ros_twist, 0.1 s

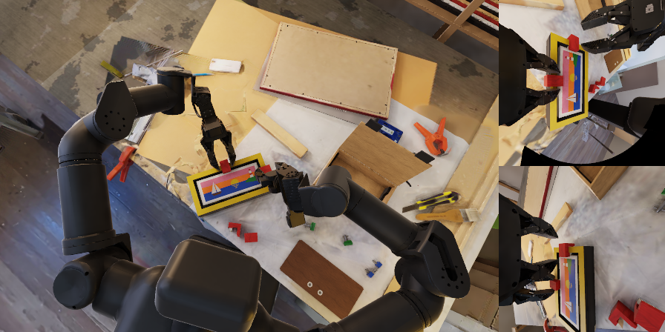R 409 -12 106, 39 35 -85, -64 77 3, 56. L 385 130 72, -53 -45 -72, -64 76 0, 43. Camera 158 -38 957, 27 9 -96, 36 -93 1

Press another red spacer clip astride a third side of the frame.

right_twist: {linear: {x: 0.000, y: 0.000, z: 0.000}, angular: {x: 0.00, y: 0.00, z: 0.00}}
right_gripper: {position: 0.057}
left_twist: {linear: {x: 0.005, y: -0.001, z: 0.155}, angular: {x: 0.00, y: 0.00, z: 0.00}}
left_gripper: {position: 0.044}
